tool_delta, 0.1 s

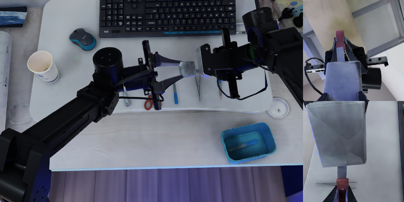R 83 737 410, -69 70 16, -9 -29 95, 11. L 22 696 391, 98 9 20, -15 -35 93, 29. Camera 864, -7 91 41, 100 8 0

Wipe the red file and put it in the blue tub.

R500500500500500500489 L489500478500500499471
